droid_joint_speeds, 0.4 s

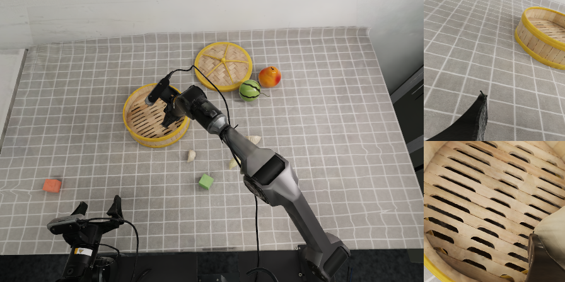R joints 41 141 -136 0 58 -14, 466 98 93, 38 33 -86, 79 -60 12, 16. L joints 1 0 0 -5 27 -10, 171 292 114, 92 -3 -40, 8 -97 24, 100. Camera 28 -15 872, 38 -1 -92, -5 -100 -1

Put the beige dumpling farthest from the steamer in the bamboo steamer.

[0.01, 0.06, 0.02, -0.01, -0.05, 0.00, 0.89, 0.00, 0.00, 0.00, 0.00, 0.00, 0.00, 0.00]
